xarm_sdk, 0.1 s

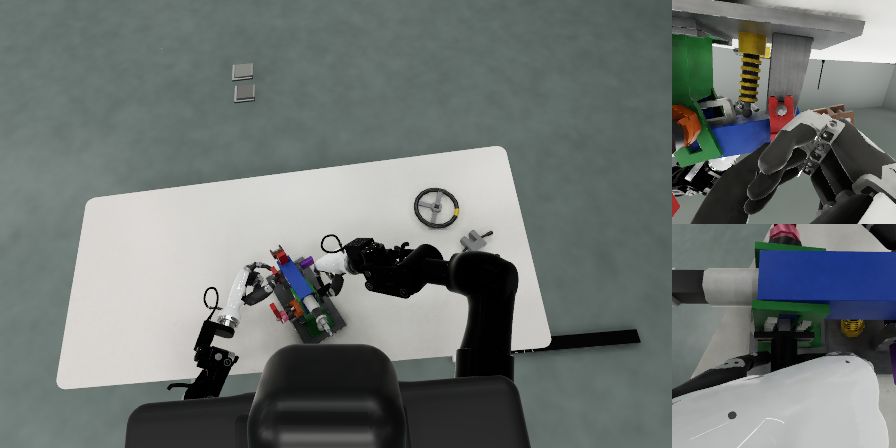R 349 -4 104, -50 41 -77, 84 46 -30, 21, tips -36 125 220, -31 162 204, -40 120 159, -60 125 150, -80 130 142. L 404 120 110, 46 -89 -1, 88 46 -12, 21, tips 36 126 222, 32 164 207, 41 123 159, 61 128 151, 82 135 145. Camera 22 -29 1224, 41 -1 -91, -6 -100 -2
right.set_servo_cartesian([349.1, -4.0, 103.8, -158.7, -34.6, 106.1])
right.set_gripper_position(187)
right.move_thumb(-36.4, 125.1, 219.9)
right.move_index(-30.8, 162.4, 204.3)
right.move_middle(-39.6, 119.9, 158.6)
right.move_ring(-60.0, 125.0, 150.0)
right.move_little(-80.1, 129.9, 142.2)
left.set_servo_cartesian([403.6, 119.8, 109.5, -93.6, 83.0, -156.1])
left.set_gripper_position(188)
left.move_thumb(36.3, 125.5, 222.0)
left.move_index(32.1, 163.6, 207.1)
left.move_middle(41.0, 122.7, 159.2)
left.move_ring(61.3, 127.8, 151.1)
left.move_little(81.7, 134.6, 144.6)

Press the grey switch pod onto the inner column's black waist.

right.set_servo_cartesian([349.1, -4.0, 103.8, -158.7, -34.7, 106.1])
right.set_gripper_position(0)
right.move_thumb(-36.3, 124.6, 220.0)
right.move_index(-30.9, 161.6, 204.3)
right.move_middle(-39.5, 119.9, 158.5)
right.move_little(-80.1, 129.9, 142.0)
left.set_servo_cartesian([400.6, 119.2, 108.7, -99.2, 86.8, -161.3])
left.set_gripper_position(0)
